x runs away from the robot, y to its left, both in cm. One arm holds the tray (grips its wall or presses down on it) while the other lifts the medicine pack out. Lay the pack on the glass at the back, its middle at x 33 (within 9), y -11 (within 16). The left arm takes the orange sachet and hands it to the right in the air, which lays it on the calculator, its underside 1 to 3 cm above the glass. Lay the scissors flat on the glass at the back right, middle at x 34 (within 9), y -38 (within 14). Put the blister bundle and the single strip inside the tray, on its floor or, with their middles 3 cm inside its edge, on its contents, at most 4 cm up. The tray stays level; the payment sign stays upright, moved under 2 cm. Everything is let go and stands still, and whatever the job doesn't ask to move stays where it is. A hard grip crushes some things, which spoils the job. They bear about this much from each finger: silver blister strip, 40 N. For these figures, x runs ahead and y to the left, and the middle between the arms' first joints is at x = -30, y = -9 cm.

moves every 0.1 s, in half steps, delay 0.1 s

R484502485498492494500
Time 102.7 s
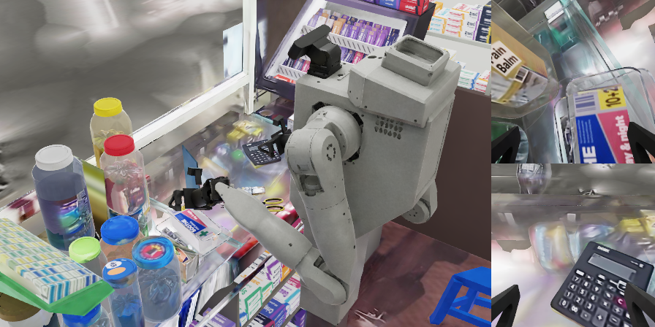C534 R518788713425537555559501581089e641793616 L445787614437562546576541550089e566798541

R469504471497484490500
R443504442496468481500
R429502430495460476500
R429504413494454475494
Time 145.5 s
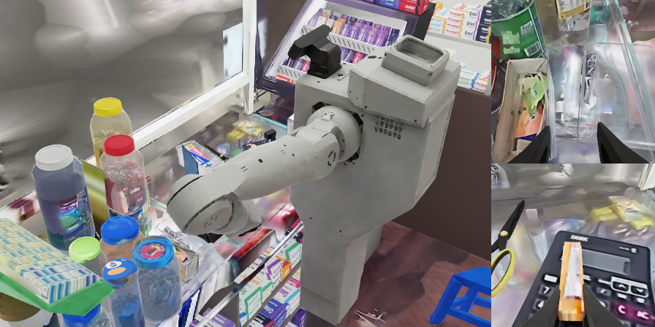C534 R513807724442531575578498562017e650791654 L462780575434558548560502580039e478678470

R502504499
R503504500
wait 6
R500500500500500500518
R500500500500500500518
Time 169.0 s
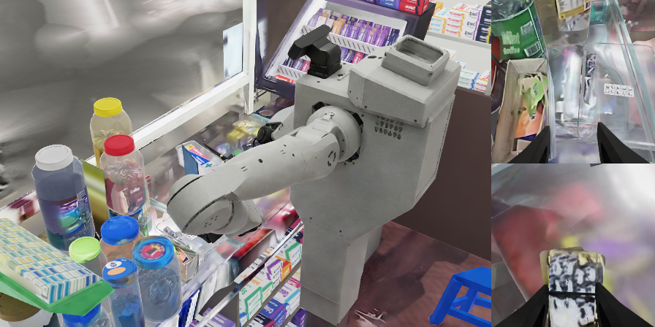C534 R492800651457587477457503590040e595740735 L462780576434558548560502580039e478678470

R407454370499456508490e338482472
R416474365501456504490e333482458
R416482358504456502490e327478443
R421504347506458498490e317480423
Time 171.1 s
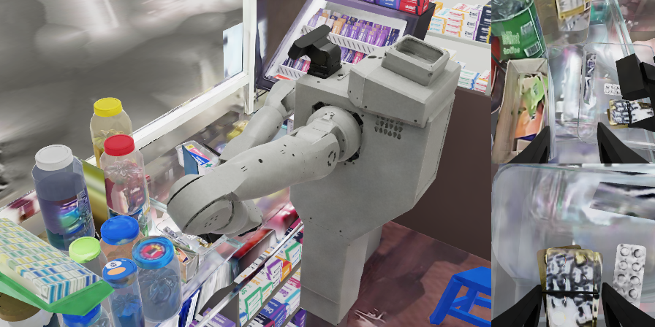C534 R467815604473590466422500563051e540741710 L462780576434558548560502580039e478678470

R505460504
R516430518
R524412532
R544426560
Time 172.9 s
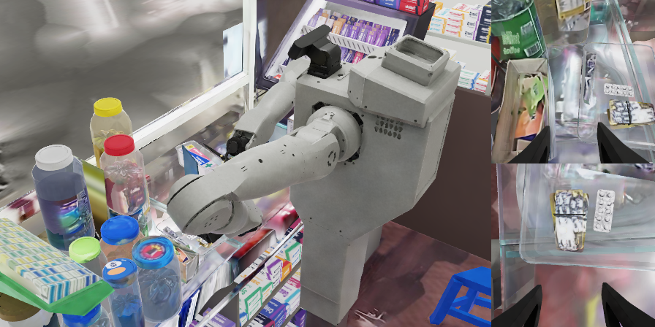C534 R479796620473590466422500563051e554728727 L462780576434558548560502580039e478678470

hold
hold
hold
hold
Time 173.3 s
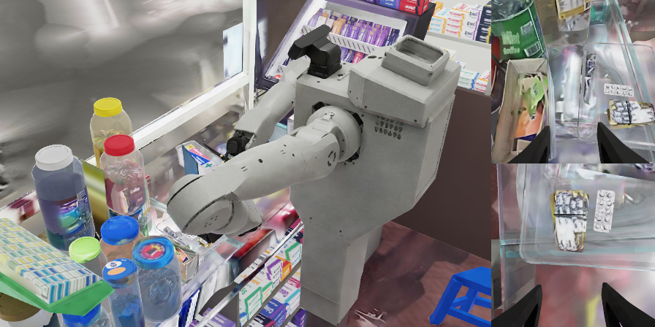C534 R479796620473590466422500563051e554728727 L462780576434558548560502580039e478678470

hold
hold
hold
hold
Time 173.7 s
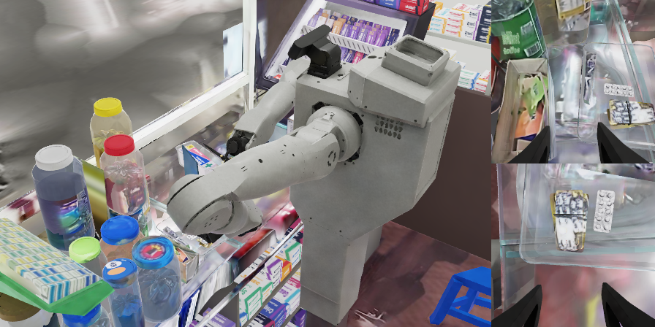C534 R479796620473590466422500563051e554728727 L462780576434558548560502580039e478678470

hold
hold
hold
hold
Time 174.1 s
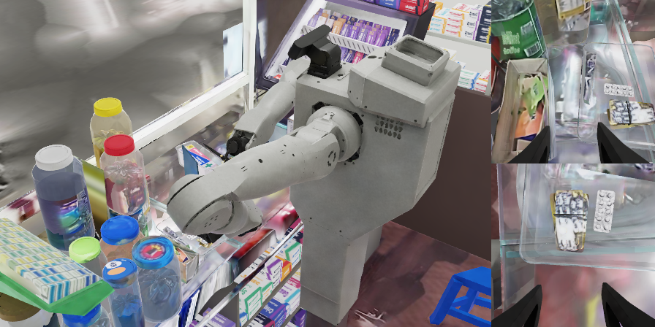C534 R479796620473590466422500563051e554728727 L462780576434558548560502580039e478678470

done
